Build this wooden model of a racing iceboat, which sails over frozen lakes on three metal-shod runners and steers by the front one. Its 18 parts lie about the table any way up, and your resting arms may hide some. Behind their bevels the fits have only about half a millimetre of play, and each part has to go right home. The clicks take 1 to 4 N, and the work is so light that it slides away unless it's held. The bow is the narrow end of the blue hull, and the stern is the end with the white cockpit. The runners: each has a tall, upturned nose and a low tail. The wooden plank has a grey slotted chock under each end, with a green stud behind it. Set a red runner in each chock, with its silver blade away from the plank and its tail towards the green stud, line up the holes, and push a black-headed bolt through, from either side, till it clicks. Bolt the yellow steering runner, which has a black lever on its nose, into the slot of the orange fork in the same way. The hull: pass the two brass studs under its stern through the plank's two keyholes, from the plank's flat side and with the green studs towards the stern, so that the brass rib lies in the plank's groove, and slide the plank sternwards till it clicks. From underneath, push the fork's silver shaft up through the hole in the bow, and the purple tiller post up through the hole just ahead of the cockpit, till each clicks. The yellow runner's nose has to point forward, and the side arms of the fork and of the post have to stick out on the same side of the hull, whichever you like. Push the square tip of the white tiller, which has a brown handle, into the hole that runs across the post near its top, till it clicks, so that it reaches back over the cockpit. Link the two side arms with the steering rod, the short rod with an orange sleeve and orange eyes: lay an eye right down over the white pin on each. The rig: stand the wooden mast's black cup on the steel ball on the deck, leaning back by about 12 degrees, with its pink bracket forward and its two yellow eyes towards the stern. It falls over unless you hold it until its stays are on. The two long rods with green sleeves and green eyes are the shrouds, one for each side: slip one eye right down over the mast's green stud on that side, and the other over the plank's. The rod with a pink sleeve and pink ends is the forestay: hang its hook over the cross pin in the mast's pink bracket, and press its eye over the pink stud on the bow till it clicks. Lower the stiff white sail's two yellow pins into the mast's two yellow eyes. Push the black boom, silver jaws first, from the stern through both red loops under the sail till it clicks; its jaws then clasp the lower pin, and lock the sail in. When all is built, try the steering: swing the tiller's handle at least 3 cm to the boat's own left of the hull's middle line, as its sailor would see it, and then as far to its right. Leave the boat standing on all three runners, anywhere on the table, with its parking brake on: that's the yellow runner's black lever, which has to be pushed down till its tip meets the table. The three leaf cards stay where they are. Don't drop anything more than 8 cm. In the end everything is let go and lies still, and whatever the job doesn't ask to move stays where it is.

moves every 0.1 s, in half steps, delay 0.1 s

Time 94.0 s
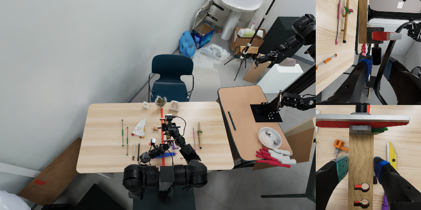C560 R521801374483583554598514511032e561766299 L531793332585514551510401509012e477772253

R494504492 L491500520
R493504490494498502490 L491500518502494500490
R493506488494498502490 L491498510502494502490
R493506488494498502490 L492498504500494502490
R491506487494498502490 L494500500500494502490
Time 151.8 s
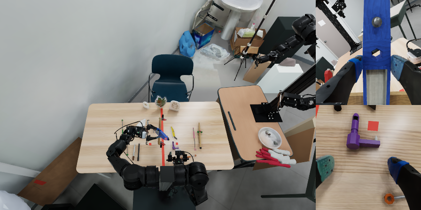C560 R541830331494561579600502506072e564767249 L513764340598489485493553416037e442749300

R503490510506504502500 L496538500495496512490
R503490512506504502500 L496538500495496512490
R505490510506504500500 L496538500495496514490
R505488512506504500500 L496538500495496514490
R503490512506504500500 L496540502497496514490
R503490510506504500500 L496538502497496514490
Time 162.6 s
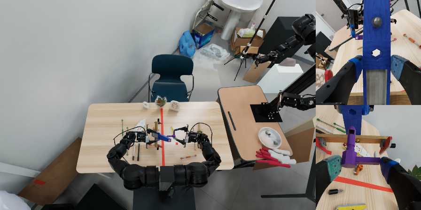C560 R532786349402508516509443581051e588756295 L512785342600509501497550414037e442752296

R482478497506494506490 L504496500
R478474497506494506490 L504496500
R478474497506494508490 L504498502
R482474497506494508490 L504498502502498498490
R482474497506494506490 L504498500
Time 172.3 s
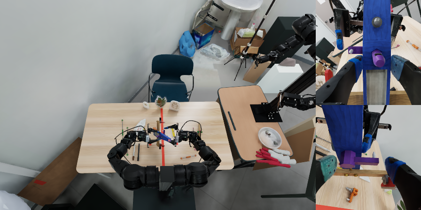C560 R514777345401506511506440580065e589756294 L514780342600503500498552415037e442752296

R496482500502498508500
R496482500502498506500
R526480495504498506500 L500498498498498506490
R554480493504498508500 L500498496497496512490
R568482494504500506500 L500494494497496512490
R568482496502500506500 L502502494495496512490
R572480494504500506500 L502512492495496514490
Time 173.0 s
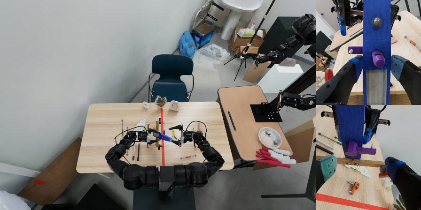C560 R526776343401506510504440580065e593752292 L514781342599512502496550413037e440751295

R572482496504500506500 L500516492493496516490
R572492502496508506500 L500520492493494520490
R572502510490518503500 L501522490493494524490
R548498507494514504500 L500512492495496514490
R528502509492516504500 L502514492495496514490
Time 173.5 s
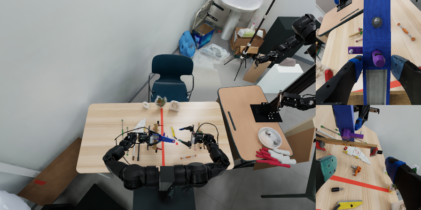C560 R542778343402509518511444582065e597748288 L514786339596529505492543410037e437750292

R521506517486524505500 L500524492493492522490
R519514519482528503500 L501526488491492526490
R511512521484528503500 L501524488491494526490e492488504
R507512520484528505500 L503526488493494526490e496488508
R507512522484528505500 L501528490495494526490
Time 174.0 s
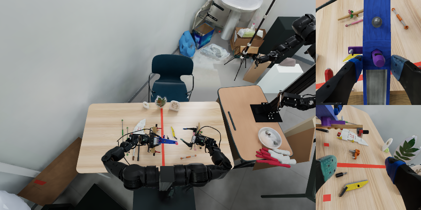C560 R547785349410516540531459586065e599748284 L514794337586550508490533406037e436749292

R507512522484528503500 L501526488493494526490
R507510522484528503500e505496490 L501526488491494526490
R505510522484528503500e502498492 L503526486491496526490
R507514522484528503500 L505526486491496526490
R505514522486528503500 L505526488493496526490
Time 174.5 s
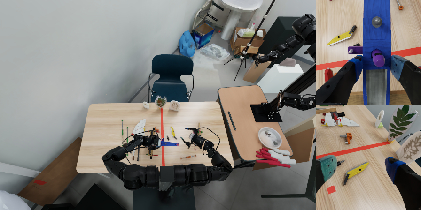C560 R550793354424529558552475582065e599749281 L513802334572569508490522403037e437749293

R505510526486530503500 L503526488493494526490
R503510526486530505500 L503526490493494526490
R503512528486530505500 L503526490493496526490
R505512528486530503500 L503526490493494526490
R505510528486530503500 L501528490493494528490
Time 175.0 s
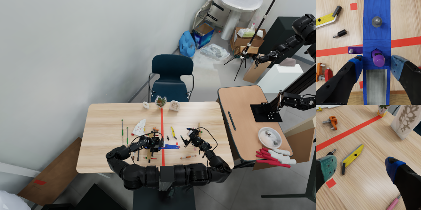C560 R553801360442544569571486569065e598751279 L513809331554584505492511401037e442752296

R505510528488530503500 L501528490493494528490
R502512530488532503500 L500528492493494528490
R504512532486532503500 L496530494493494528490e538526506
R504510532486530503500 L496530494493494528490e542530502
R506508536488532503500 L499532490491492528490
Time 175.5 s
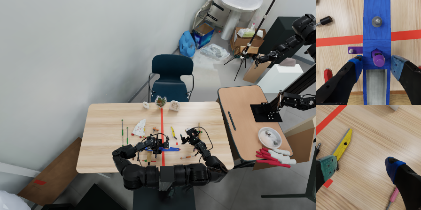C560 R556810364463560571587495550065e594755280 L513815328533595501496502400037e450756300

R506510534488532503500 L499532488491492528490
R504508530490528503500 L496534494495496520490
R505502528496522504500 L492536498497498512490
R503498524498518504500 L490534499499498510490e517520487
R503496522498516502500 L494528498500500508490e517520485
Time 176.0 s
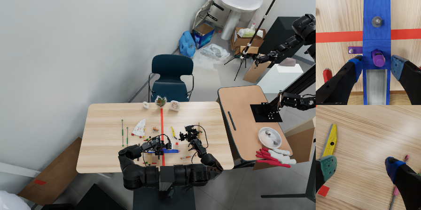C560 R558815368478569569595498532065e590759284 L513823326520598497501497400037e457760301

R499492522502512504500 L498518498
R497490518506506504500 L496514502
R497490514506504504500 L494516504
R497488514506504504500 L494512502
R495486514506504504500 L494512500
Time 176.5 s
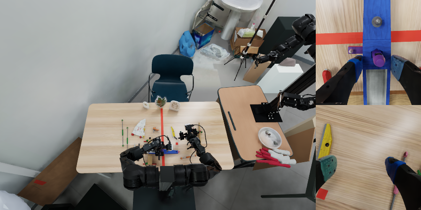C560 R559816369481571568596498528065e588760285 L513826326519598497501496400037e459762299

R495486514506504504500 L496512502
R495486514508502504500 L496512500
R495486514508502504500 L494512500
R495486514506502504500 L494508500
R495486514506504504500 L496504500e506508492
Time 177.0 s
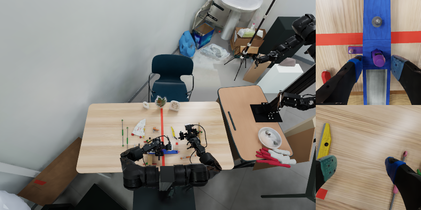C560 R559816369482571568596498528065e588760285 L513828326520598497501497400037e459762299

R495486514508504504500 L494504500e504508492
R495486512508502504500 L496504498
R495488512508502504500 L494504498
R495488514506502504500 L494504498
R495486514506502504500 L494506498
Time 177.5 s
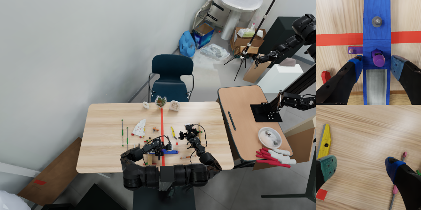C560 R559816369482571568596498528065e588760285 L513828326520598497501497400037e460763298

R495486514508504504500 L494506498
R495486512508504504500 L494504498
R495488512506502504500 L494504498
R495488514506502504500 L494504498
R495488514506502504500 L494504498
R495486512508502504500 L494504498
R495486512508504504500 L496504498
R497488512506504504500 L496504498
R495488512506502504500 L496504498
R495486514508502504500 L496504498
R495486514508502504500 L496504500498500502520
R495488512506502504500 L498502500498500502520
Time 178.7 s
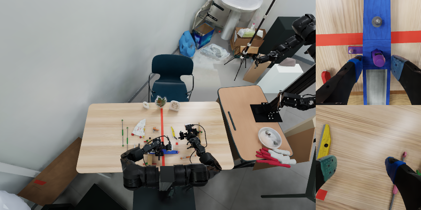C560 R559816369482571568596498528065e588760285 L513828326519598497500497400038e460763298

R495488512506502504500 L498502502500498500517
R495486514506504504500
R495486514508504504500
R495488512508502504500
R495488512506502504500
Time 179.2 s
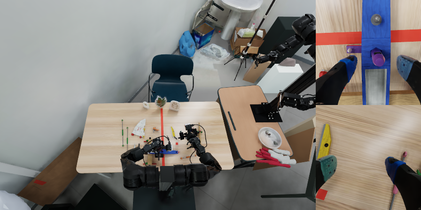C560 R559816369482571568596498528065e588760285 L513829326518598497501496400055e459763298

R491488510506504504480 L494468504
R488488507508504504480 L488440507502496500500
R484490507508504506489 L487432513504494498500
R480492503506504506500 L485458527506482494500
R478492499506504504500 L478484537508470492500
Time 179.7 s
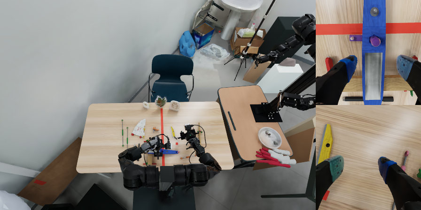C560 R558816369482571568597499526046e587761284 L510819327520598498506497400055e456761298

R472494497508504504500 L470496540508462492500
R470496494508506504500 L470498536506462492500e476492493
R468496492506506506500 L472498537506462492500e480492493
R468494494506504506500 L472496539506462494500
R470496494506504504500 L474496541508462492500
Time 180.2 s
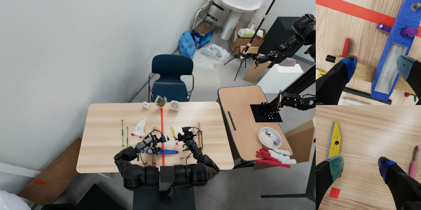C560 R553818365484571569597500523046e586763282 L504818338525596513539502408055e451760295

R470496494506506504500 L470498536506462492500
R470496494508506506500 L468500536506462494500
R470496494508506506500 L470498538506462494500
R470496492506506504500 L470498536506462492500
R468494492506504504500 L468500538506462492500
